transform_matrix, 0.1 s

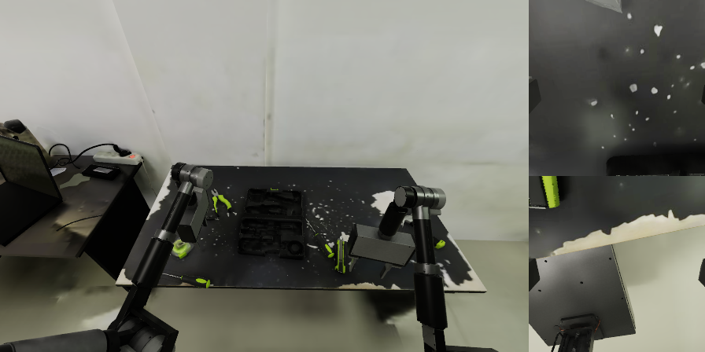R 451 -319 85, -16 4 -99, -23 -97 0, 82. L 577 211 83, 0 0 -100, 100 -10 0, 82. Base. Camera 143 -1 774, 73 -1 -69, 0 -100 1
right matrix: 0.960 -0.233 -0.158 0.451 -0.230 -0.973 0.036 -0.319 -0.162 0.001 -0.987 0.085; gripper: 0.082
left matrix: 0.098 0.995 -0.001 0.577 0.995 -0.098 0.001 0.211 0.001 -0.001 -1.000 0.083; gripper: 0.082
base: 0.000 0.000 0.000

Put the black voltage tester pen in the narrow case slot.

right matrix: 0.959 -0.234 -0.158 0.451 -0.231 -0.972 0.036 -0.320 -0.162 0.002 -0.987 0.085
base: 0.009 0.004 -0.002
